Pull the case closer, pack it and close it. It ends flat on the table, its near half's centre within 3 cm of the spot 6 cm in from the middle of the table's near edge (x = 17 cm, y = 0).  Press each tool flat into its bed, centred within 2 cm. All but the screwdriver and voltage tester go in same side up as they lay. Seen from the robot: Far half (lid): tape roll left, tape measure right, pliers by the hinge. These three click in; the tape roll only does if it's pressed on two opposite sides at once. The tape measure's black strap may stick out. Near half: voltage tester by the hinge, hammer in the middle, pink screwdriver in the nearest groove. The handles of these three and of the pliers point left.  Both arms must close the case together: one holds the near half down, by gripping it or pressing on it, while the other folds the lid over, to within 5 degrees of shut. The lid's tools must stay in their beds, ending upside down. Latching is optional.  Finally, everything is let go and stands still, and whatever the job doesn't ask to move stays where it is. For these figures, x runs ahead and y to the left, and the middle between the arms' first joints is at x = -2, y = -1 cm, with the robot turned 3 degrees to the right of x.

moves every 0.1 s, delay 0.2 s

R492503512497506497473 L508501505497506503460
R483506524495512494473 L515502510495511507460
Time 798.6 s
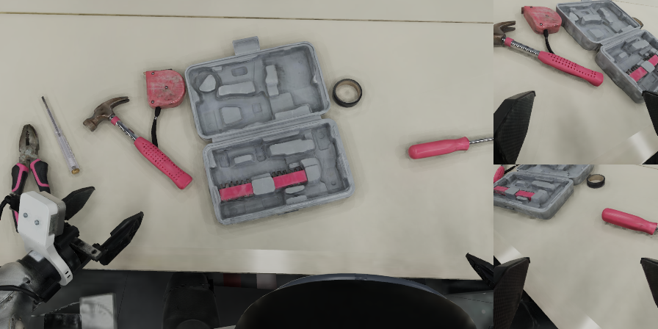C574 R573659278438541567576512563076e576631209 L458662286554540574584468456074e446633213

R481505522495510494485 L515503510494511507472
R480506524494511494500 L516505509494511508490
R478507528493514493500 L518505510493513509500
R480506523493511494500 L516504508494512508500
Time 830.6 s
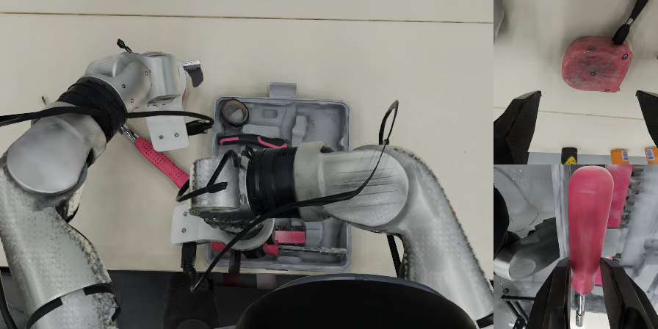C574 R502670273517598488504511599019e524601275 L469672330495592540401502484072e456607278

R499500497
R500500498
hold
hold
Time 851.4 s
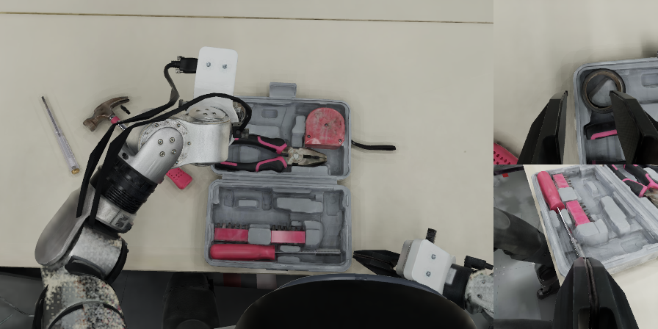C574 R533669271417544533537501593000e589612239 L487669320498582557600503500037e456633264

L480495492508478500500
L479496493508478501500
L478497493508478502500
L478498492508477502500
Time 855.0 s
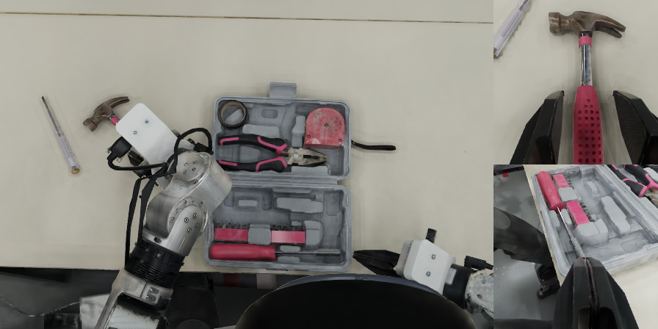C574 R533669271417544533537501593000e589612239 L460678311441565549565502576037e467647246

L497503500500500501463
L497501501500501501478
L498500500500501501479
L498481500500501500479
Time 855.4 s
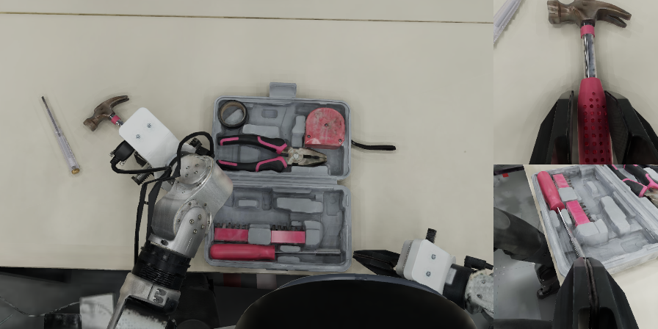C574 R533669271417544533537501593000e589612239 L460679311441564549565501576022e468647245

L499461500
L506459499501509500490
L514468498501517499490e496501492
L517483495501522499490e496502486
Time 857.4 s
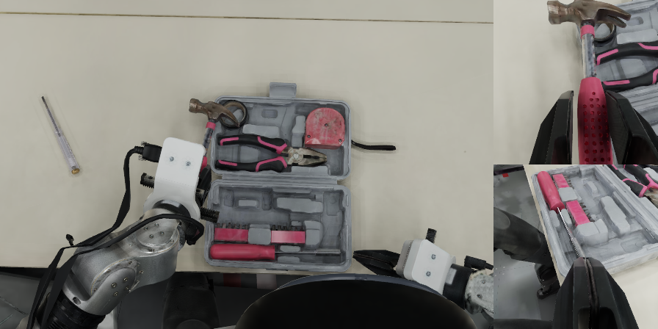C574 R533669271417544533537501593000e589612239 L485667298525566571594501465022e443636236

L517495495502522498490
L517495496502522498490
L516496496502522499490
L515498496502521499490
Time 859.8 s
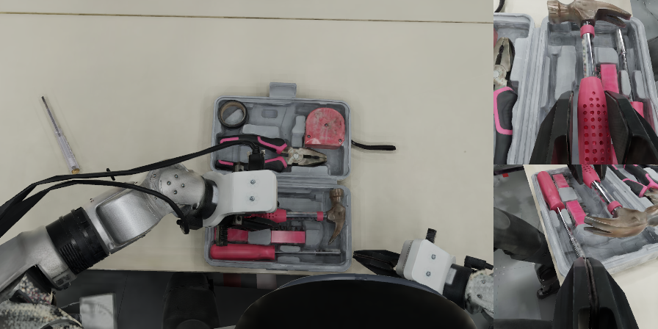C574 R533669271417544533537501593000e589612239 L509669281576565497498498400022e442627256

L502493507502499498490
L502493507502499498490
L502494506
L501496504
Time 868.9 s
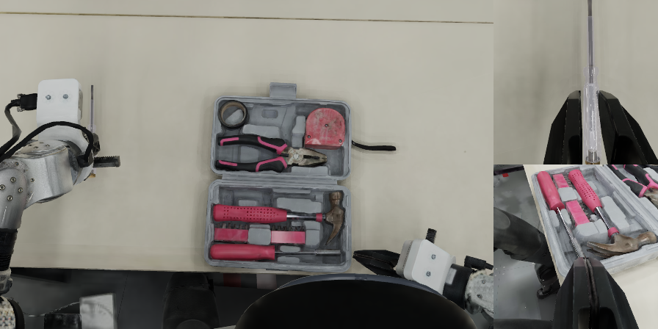C574 R533669271417545533537501593000e589612239 L450667307501587550600500497011e435624247

L527500493500523500490
L528499494501523500490
L527499495501522501490
L528499495501522500490
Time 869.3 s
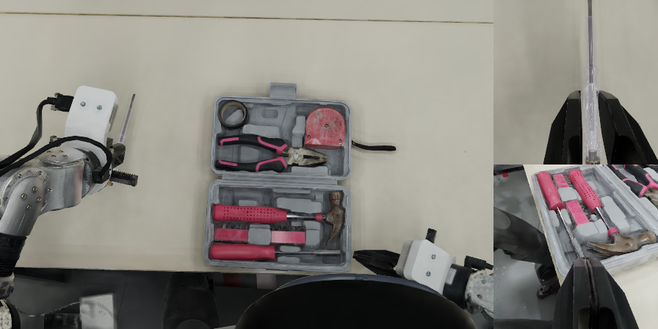C574 R533669271417545533537501593000e589612239 L460667304515587547595500469011e434622247

L527499495501522500490
L527500494501522500490
L527500494501523500490
L527501493500523500490
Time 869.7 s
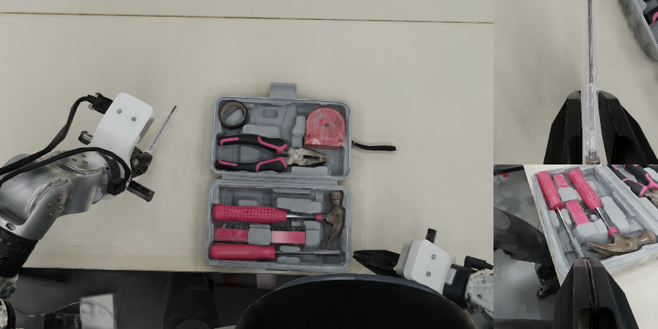C574 R533669271417545533537501593000e589612239 L469666301528586542583500444011e434620249

L527501493500522500490
L527502493500522500490
L527502493500522500490
L527502493501523500490
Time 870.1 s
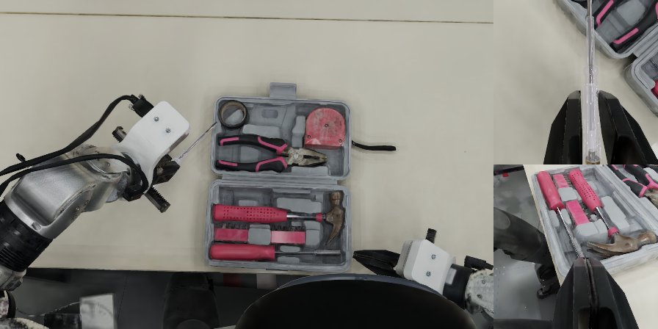C574 R533669271417545533537501593000e589612239 L478667298537586534567500426011e435619253

L528503492501523500490
L528503492500523500490
L528503492500522500490
L527503492500522500490
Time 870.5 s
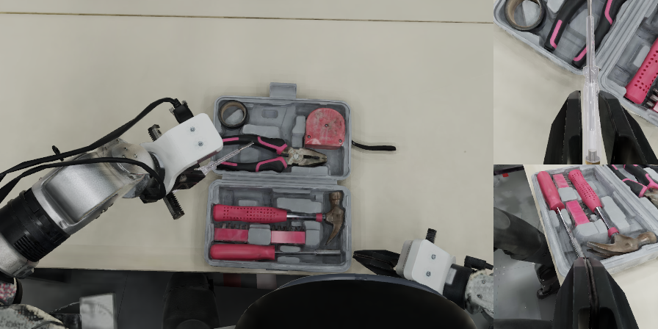C574 R533669271417545533537501593000e589612239 L488667295546586521541501409011e438618258

L517503495500514500490
L515502497500513500490
L516501497500513499490
L518500497501514499490
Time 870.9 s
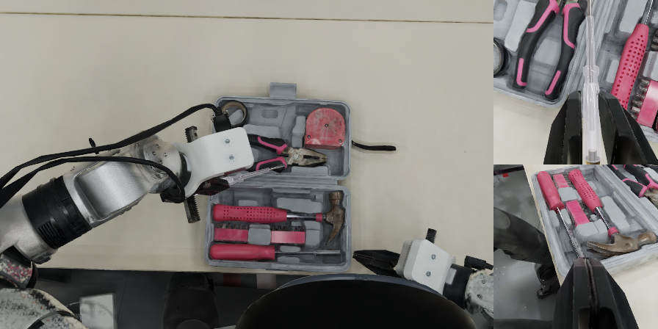C574 R533669271417545533537501593000e589612239 L494668292548587512525500403011e440618262

L511500498501509500490
L510500499501507500490
L510499500501507499490
L511499500501508499490
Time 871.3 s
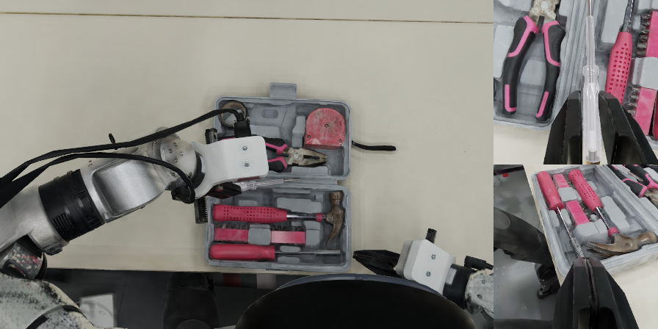C574 R533669271417545533537501593000e589612239 L498669291550587505511500401011e443618265

L511499500501508499490
L511499500501508499490
L511499500501507499490
L508499501501505499490
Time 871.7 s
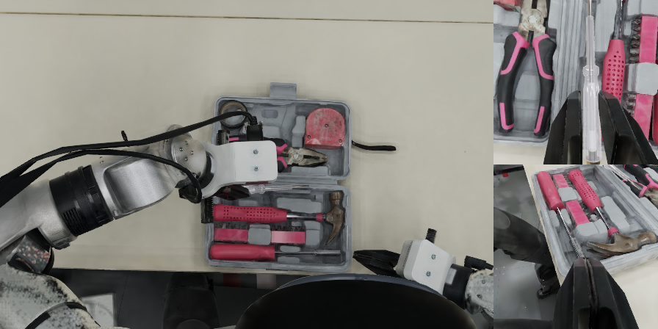C574 R533669271417545533537501593000e589612239 L501669290550586501502500400011e444618266

L505498501
L503498502
L503497502
L503497502
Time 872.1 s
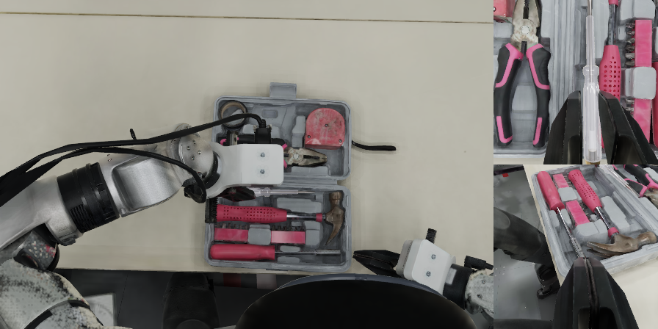C574 R533669271417545533537501593000e589612239 L502669289550586499499500400011e445619267

L503497502
L503498502
L503498502
L502499501
hold
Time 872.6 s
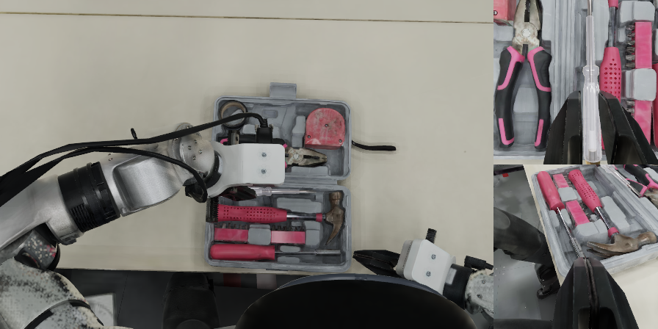C574 R533669271417545533537501593000e589612239 L503669290551586500499500400011e445619267

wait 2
L500513501500501500490
L500525501500502500490
L499526499
L498519499
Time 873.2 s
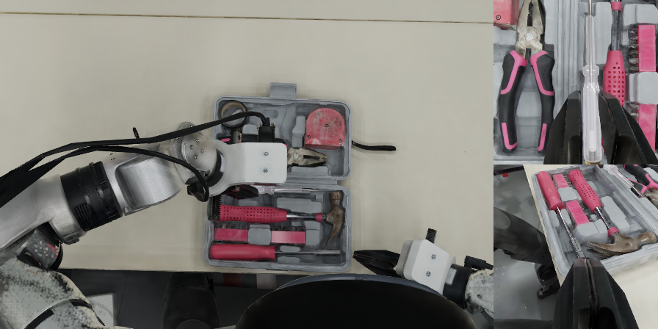C574 R533669271417545533537501593000e589612239 L503673290552586500498501400011e446620267

L498510499499501501514
L499505498499501501508
L499502498499500501505
L498501500
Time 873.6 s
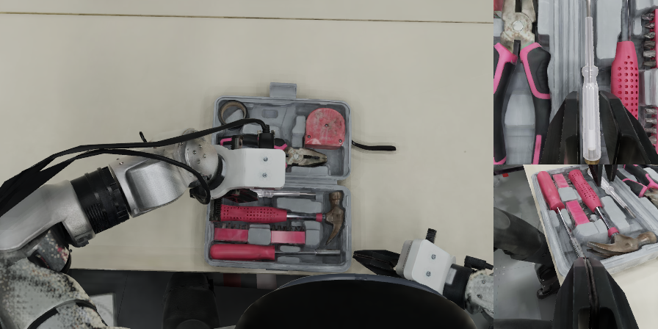C574 R533669271417545533537501593000e589612239 L503676290552586498496500400019e447622267

L497487502501495500500
L496473503501492500500
L496474506501485498500
L498483505500482497500
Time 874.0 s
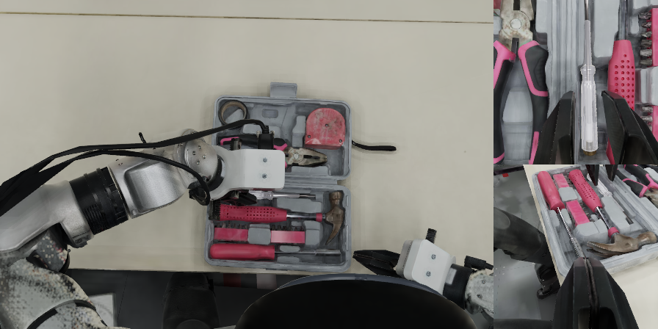C574 R533669271417545533537501593000e589612239 L502672291551586502501502400019e446622266

L496492506500479496500
L494495507500478497500
L494496507501478497500
L495497507501478497500
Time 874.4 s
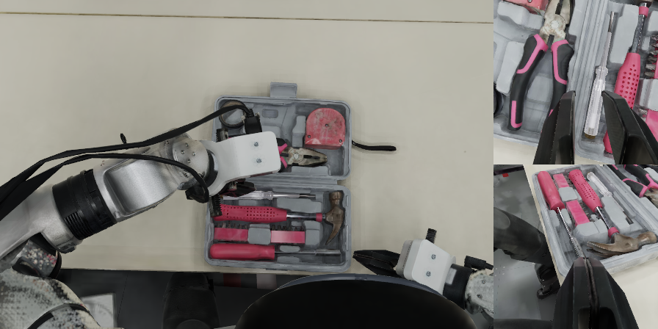C574 R533669271417545533537501593000e589612239 L501668294552584516525503403019e444622264

L495497507501479497500
L494497508501479497500
L493498508502479498500
L493498507502478498500
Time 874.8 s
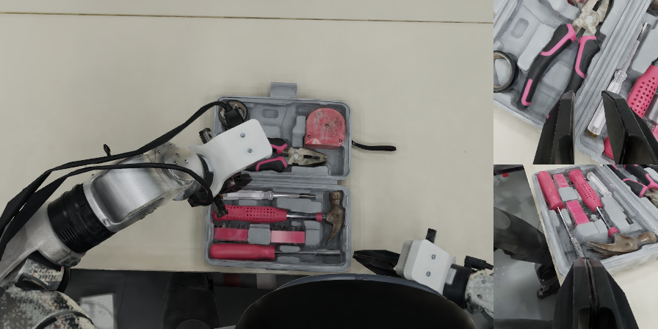C574 R533669271417545533537501593000e589612239 L499668298548582531550504414019e445628260

L493498507501478499500
L492498508501479499500
L490500508500479500500e509511496
L489501508499479500500e508508497
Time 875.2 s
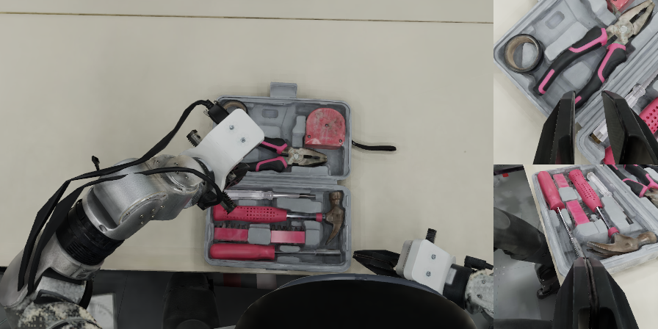C574 R533669271417545533537501593000e589612239 L497667301539580546572504431019e449634257

L492502506498479499500
L493501507498479499500
L490502508496480500500
L488502509494480501500e505499507
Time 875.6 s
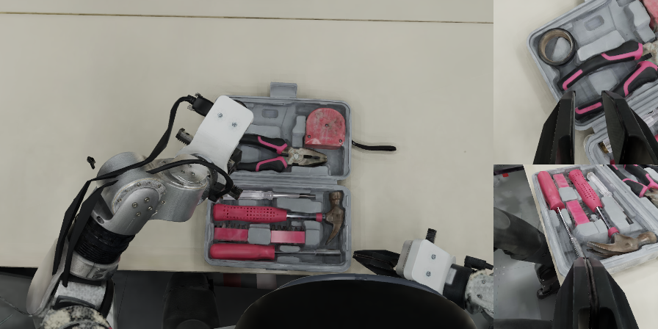C574 R533669271417545533537501593000e589612239 L494667306525579555588505454019e453638256

L489502510493482500500e500494511
L494503507493485499500
L498504505493488498500
L500503502495494498500
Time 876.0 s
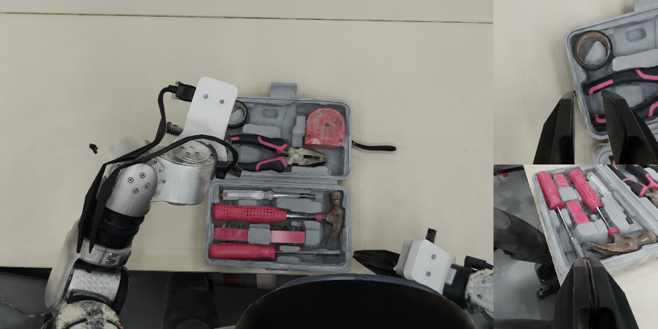C574 R533669271417545533537501593000e589612239 L488667311509583554597504478019e457638259

L499501502496495499500
L499501502497495499500
L499500504497494498500
L499501504496494498500
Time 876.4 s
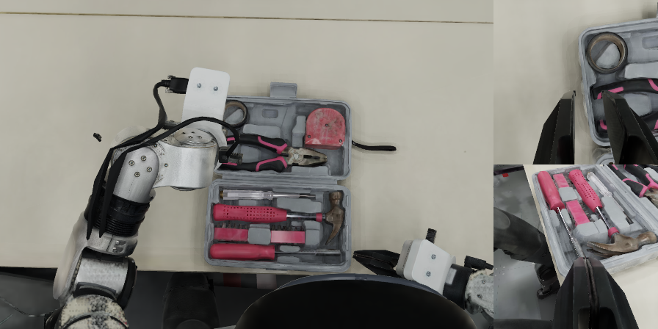C574 R533669271417545533537501593000e589612239 L487667313504585552599503486019e459638261

L500501504496493498500
L502501502497496499500
L503500500
L504499499
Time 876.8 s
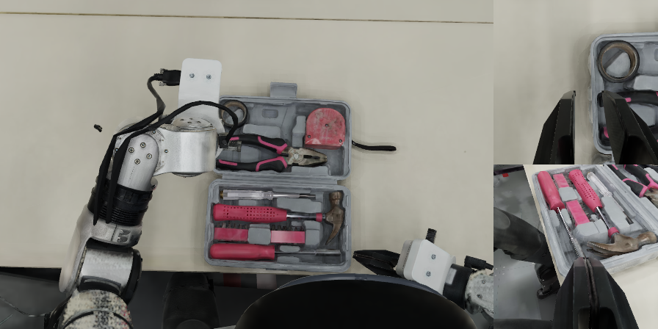C574 R533669271417545533537501593000e589612239 L485668315500587549600502495019e460637262

L505499498
L505499498
L505499499
L504500499
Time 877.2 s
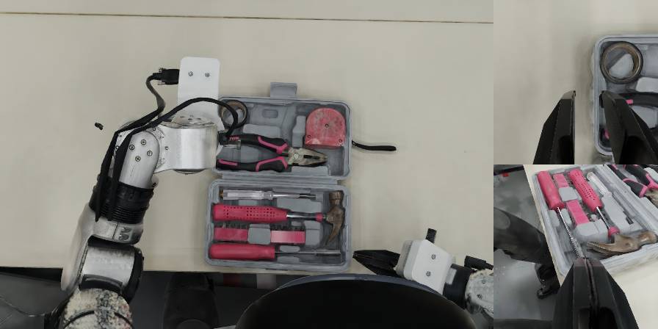C574 R533669271417545533537501593000e589612239 L485668315500588548600502496019e460637262

L503500499
L502500499
hold
hold
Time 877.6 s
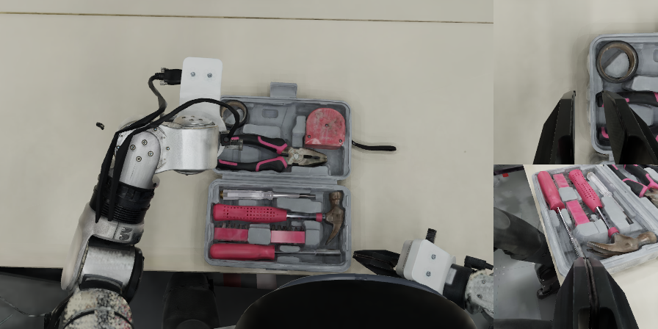C574 R533669271417545533537501593000e589612239 L486668315501588548600502494019e460637263

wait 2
R497506500500501500508 L502510501493501500500
R493513500500503500500 L503520502486501500500
R494515500 L502524501482501501500
R496513500 L498523499482500502500
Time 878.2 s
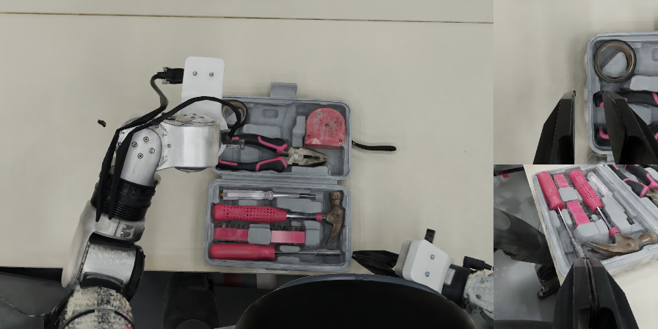C574 R531671271417544534539501592000e588614240 L488671315503592540600500493019e462635266

R501512498 L497517498486500502495
R503513495 L497514498490500501495
R505512494 L497508498495500501495
R507514493 L497504499498500501495
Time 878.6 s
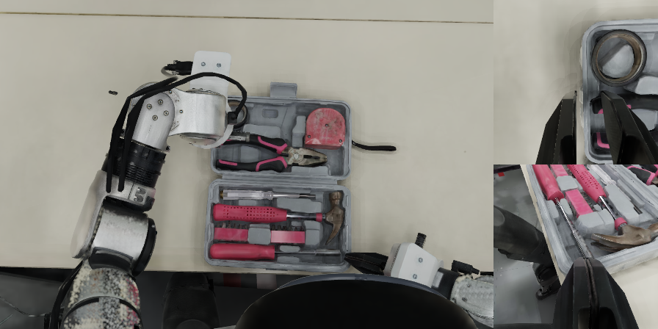C574 R531674271417543536540501592000e587617240 L488676315502597526600500493015e464631270

R506514494499499497500 L499500501500500501495
R506513494498499496500 L499500501500500501495
R506513494497499495500 L498494501508500501495
R505512494497500495500 L500488502515500500495
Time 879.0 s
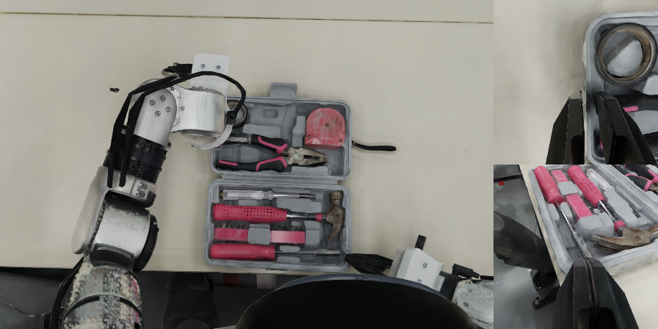C574 R531674271415539537539499592000e587619240 L487677315501597524600501493006e464632269

R506513494496500495500 L501482502521501499495
R505513494496500495500 L501479502523501499500
R505513494496500495500 L502478502524501499500
R505513494496500495500 L503478502525501499508
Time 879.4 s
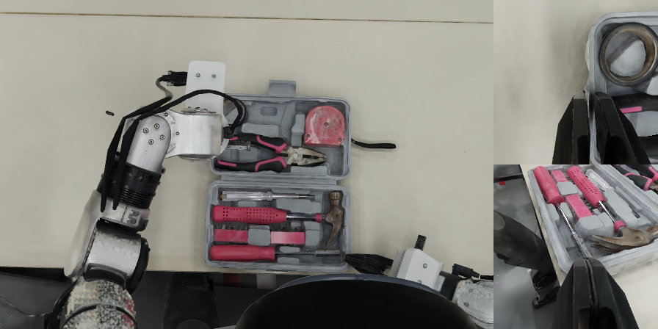C574 R531674271415539536539499592000e587619240 L486674314501589545600502495005e460637262

R505512495496500495500 L503478501525502499500
R506512495496500495500 L504478500525502499500
R505513494496500495500 L504479498525501499500
R506513495496500495500 L504479497525501499500
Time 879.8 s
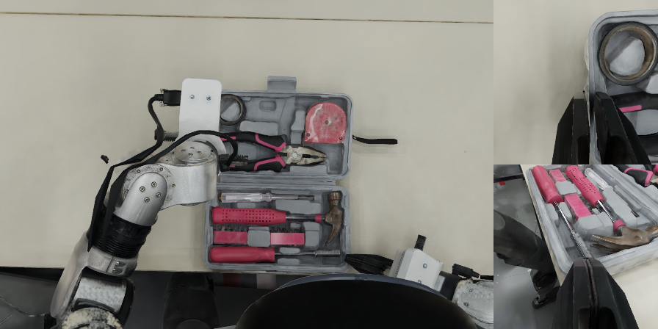C574 R531674270415539536539499592000e587619240 L486669312502574567600502495005e456641251

R506512495497500495500 L504479496525501499500
R505512494497500495500 L504480495525502499500
R505513495497500495500 L505481493525502498500
R505513494496500495500 L505481492525502498500
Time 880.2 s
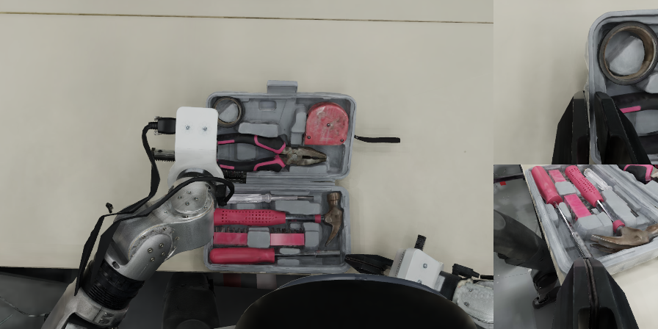C574 R531674270415539536539499592000e587619240 L486664310503554584600502495005e453643240

R505512494496500495500 L505481491526502498500
R505512495496501495500 L505483489526502499500
R506513495496501495500 L505484488526502499500
R506513495496500495500 L504486487525502499500
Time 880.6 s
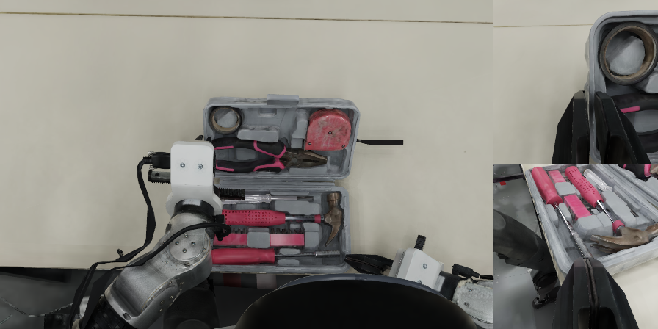C574 R531674270415539536539499592000e587619240 L485661306504532595600501496005e452643231

R506513494496500495500 L504487486525502499500
R506513495496500495500 L504489485525502499500
R505512496497501495500 L504490483525501500500
R505512496497501495500 L504492482525502500500
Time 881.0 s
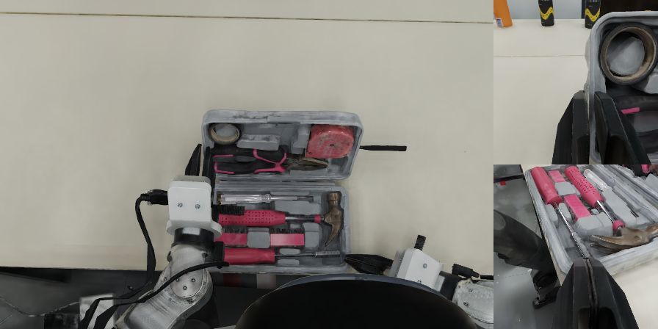C574 R531674270415539536539499592000e587619240 L485658302505506600600500495005e454643225

R505512495497500495500 L503494481523502500500
R505511495497500495500 L503495480522502499500
R505511495497500495500 L503497479514502499500
R505512495497500495500 L503499479507502499500
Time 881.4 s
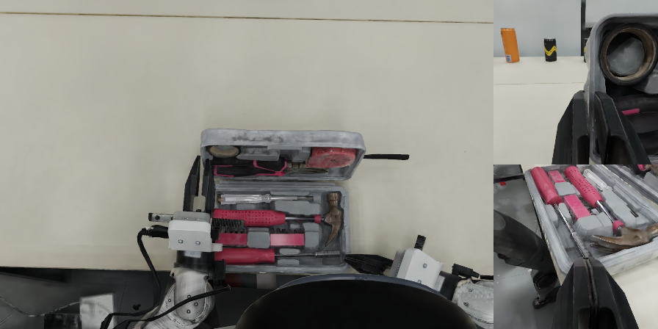C574 R531674270415539536539499592000e587619240 L485657297504477597600501496005e458645224

R506512495497500495500 L504501480502502499500
R506512495497500495500 L504503481
R506512495497500495500 L504504485496503500500
R506512495497500495500 L503505488492504501500
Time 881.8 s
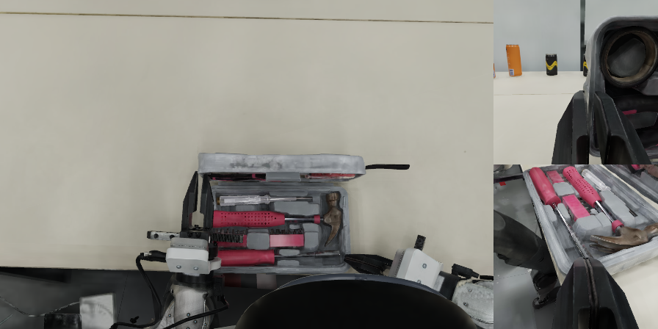C574 R531674270415539536539499592000e587619240 L485656292504472596600500495005e459645223

R506511495497500495500 L503504489488509501500
R506512495497500495500 L504505488487513500500
R505512495497500495500 L504507487486517500500
R505512495497500495500 L504508486486519500500
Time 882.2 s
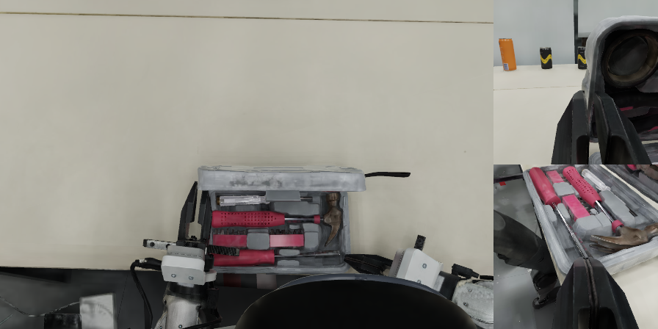C574 R531674270415539536539499592000e587619240 L485657290514482597599502486006e454642220

R506512495497500495500 L502510486485520502514
R506511495497500495500 L500511487485519502510
R506512495497500495500 L498511491485518503521
R505512495497500495500 L496509493486518503515
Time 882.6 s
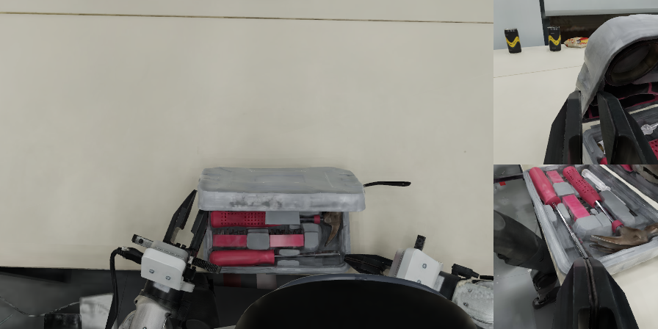C574 R531674270415539536539499592000e587619240 L485659286538498592592503462017e443634222

R506512495497500495500 L496508496487518505520
R506512495497500495500 L496508497487518505513
R506507497497500495500 L498508497488518506510
R506503499497500495500 L499508496488518507505
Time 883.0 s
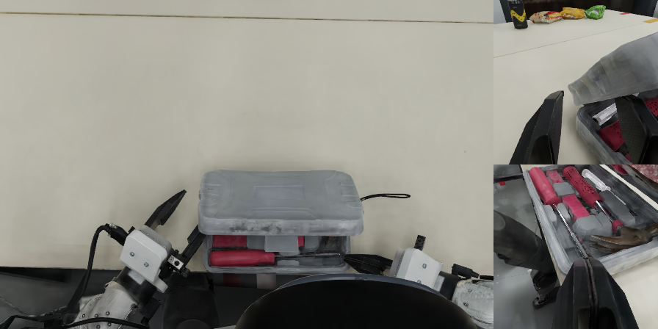C574 R531674270415539536539499592000e587619240 L484662285559514580580502440043e435626227

R515498501497500495500 L495520489489518508505
R524494503497501497500 L492531482490517508500
R520495503 L491528485493511506500
R517489504 L482524489495511505500
